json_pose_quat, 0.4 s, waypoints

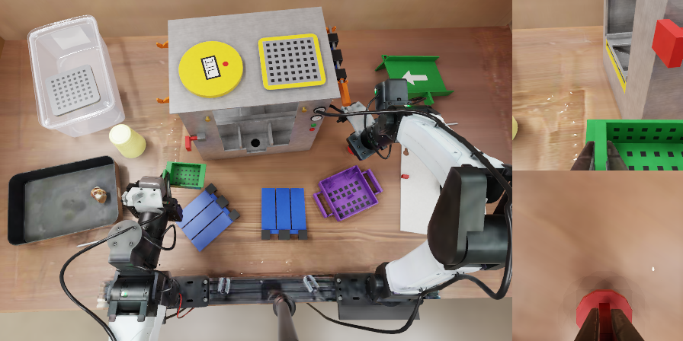R 360 -236 43, 20 11 -97, 53 -85 1, 5. L 247 234 149, 96 -9 -26, -10 -100 0, 5. Camera 64 30 783, 30 0 -96, -2 -100 -1
{"right": {"position": [0.360, -0.236, 0.043], "rotation": [0.025, -0.954, -0.277, -0.112], "gripper": 0.005}, "left": {"position": [0.247, 0.234, 0.149], "rotation": [0.029, 0.792, -0.039, 0.608], "gripper": 0.005}}

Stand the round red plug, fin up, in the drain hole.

{"right": {"position": [0.369, -0.245, 0.042], "rotation": [0.036, -0.941, -0.314, -0.118], "gripper": 0.000}, "left": {"gripper": 0.000}}
